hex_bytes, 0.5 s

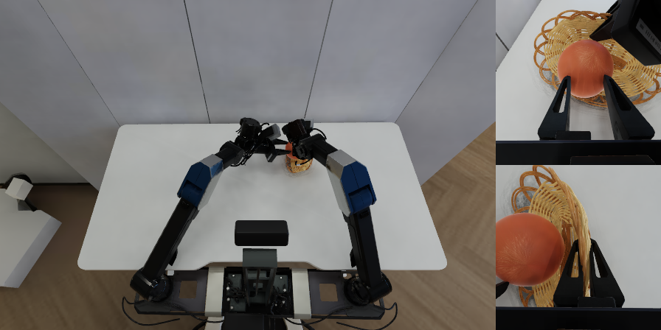R 220 854 588, 32 75 57, 95 -27 -18, 10. L 130 854 590, 92 36 18, 18 2 -98, 38. Camera 925, -1 86 52, 100 2 0

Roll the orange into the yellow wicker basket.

79B8D487AB207FFA5FFFF89783083E8008008009CB
